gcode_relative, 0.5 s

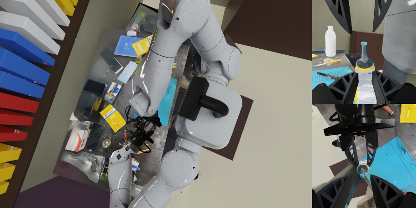R 165 71 247, -15 13 -98, 88 -43 -19, 29. L 155 82 173, -32 -94 -10, -94 30 13, 26. Camera 126 130 1091, 6 -15 -99, -92 -40 0

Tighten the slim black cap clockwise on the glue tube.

T1 G91 G1 X15.5 Y-0.8 Z3.3 A1.1 B-0.1 C0.4 S29.0
T2 G91 G1 X0.0 Y0.0 Z0.0 A0.0 B0.0 C0.0 S0.0
